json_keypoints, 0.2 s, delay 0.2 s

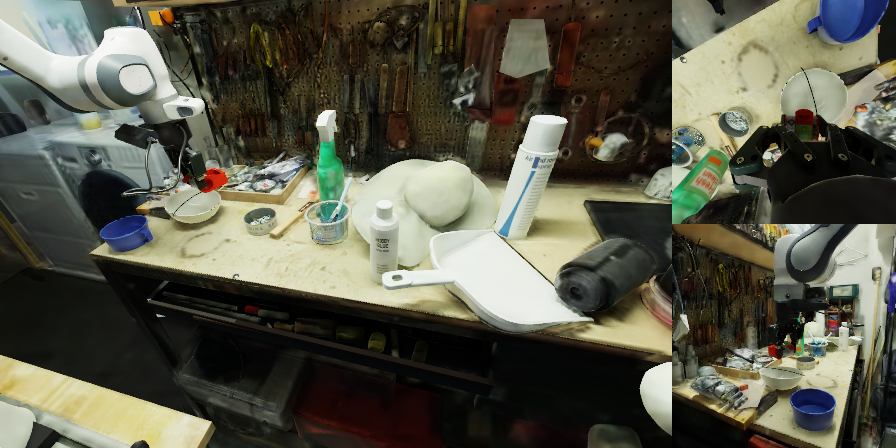R 562 -24 112, 6 -3 -100, 40 92 -1, 56. Camera -18 -596 434, 79 27 -55, 28 -96 -7
{"arm": {"points": [554.0, -20.1, 232.0, 546.6, -59.0, 112.5, 576.8, 10.8, 112.2]}}

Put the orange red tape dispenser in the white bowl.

{"arm": {"points": [525.8, 31.6, 210.3, 529.1, 9.4, 91.0, 543.5, 42.7, 90.8]}}
